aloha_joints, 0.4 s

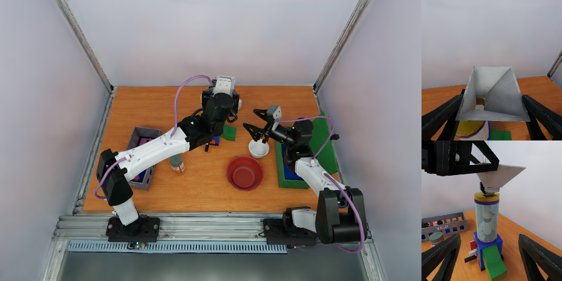R joints 5 71 34 38 -51 -1, 335 -148 280, 56 83 0, 83 -56 0, 69. L joints -55 100 94 -10 -45 -12, 387 -40 367, 96 -16 -22, -16 -99 0, 72. Camera -160 -12 966, 51 2 -86, 1 -100 -1
[-0.964, 1.749, 1.638, -0.182, -0.779, -0.206, 0.78, 0.080, 1.247, 0.590, 0.660, -0.896, -0.011, 0.75]

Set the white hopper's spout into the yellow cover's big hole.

[-0.964, 1.739, 1.643, -0.187, -0.792, -0.216, 0.71, 0.080, 1.247, 0.590, 0.660, -0.896, -0.011, 0.75]
